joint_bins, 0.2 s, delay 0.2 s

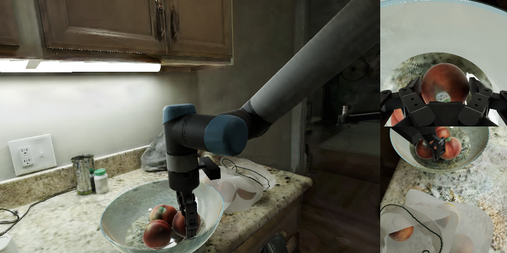R joints -193 -65 106 -131 -90 122, 589 2 41, 0 0 -100, -71 70 0, 75. Camera 311 388 380, 54 -82 -18, -84 -53 -6

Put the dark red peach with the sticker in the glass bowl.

128 118 122 144 128 128 228
